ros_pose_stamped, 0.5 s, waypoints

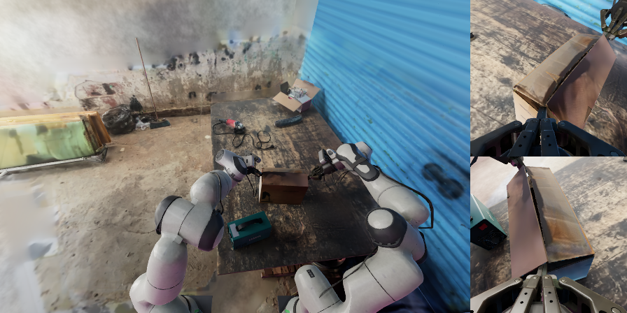R 632 -418 233, 3 65 -76, 92 -31 -23, 0. L 660 -130 240, 21 -67 -71, -81 -52 25, 0. Camera -72 8 1149, 70 2 -72, 1 -100 -2
right_pose: {position: {x: 0.6317, y: -0.4177, z: 0.2328}, orientation: {x: -0.783, y: -0.518, z: -0.203, w: 0.279}}
right_gripper: {position: 0.0003}
left_pose: {position: {x: 0.6595, y: -0.1300, z: 0.2404}, orientation: {x: 0.833, y: -0.402, z: 0.262, w: 0.276}}
left_gripper: {position: 0.0000}

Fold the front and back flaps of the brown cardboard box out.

right_pose: {position: {x: 0.6315, y: -0.3937, z: 0.2508}, orientation: {x: -0.786, y: -0.506, z: -0.214, w: 0.282}}
right_gripper: {position: 0.0004}
left_pose: {position: {x: 0.6717, y: -0.1560, z: 0.2504}, orientation: {x: 0.838, y: -0.398, z: 0.261, w: 0.266}}
